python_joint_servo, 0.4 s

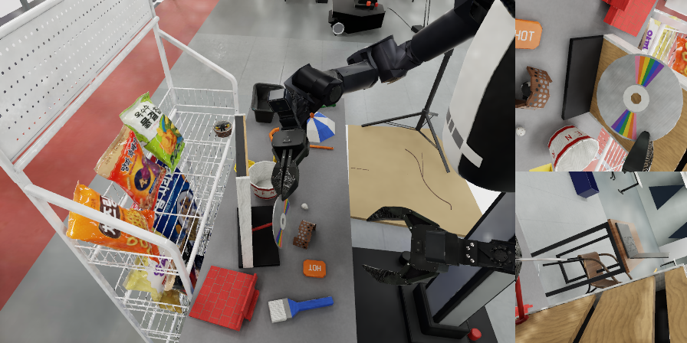R joints -35 -27 45 -96 -45 34 39, 441 120 213, 6 97 -25, 94 -14 -31, 2. L joints 61 17 23 -155 63 39 5, 269 188 164, 75 -37 -55, -5 -86 51, 94. Camera 433 588 763, 9 -69 -71, -99 -13 -1
right.servo_j([-0.618, -0.473, 0.789, -1.678, -0.782, 0.587, 0.688])
right.gripper.move(0.002)
left.servo_j([1.071, 0.302, 0.397, -2.699, 1.097, 0.677, 0.084])
left.gripper.move(0.094)

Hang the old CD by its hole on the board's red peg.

right.servo_j([-0.642, -0.448, 0.796, -1.619, -0.767, 0.567, 0.713])
right.gripper.move(0.000)
